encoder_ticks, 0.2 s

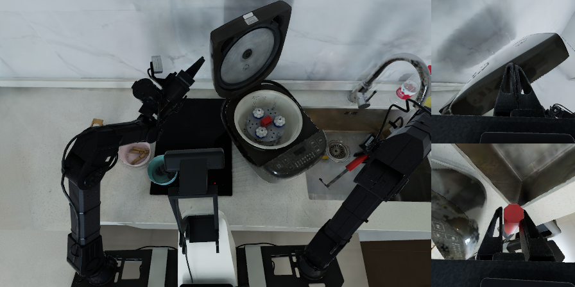R joints -52 99 -87 68 29 -4, 257 -496 401, 14 17 -98, -71 -67 -22, 20. L joints -36 115 -84 -59 -11 -49, 502 -8 575, 70 -67 24, -52 -24 82, 0. Camera 20 -43 1116, 39 0 -92, -3 -100 -1
1458,3179,1061,2826,2380,2000,20,1640,3357,1095,1380,1926,1491,0

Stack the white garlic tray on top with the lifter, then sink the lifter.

1449,3256,1068,2797,2397,2006,0,1640,3357,1095,1380,1926,1491,0
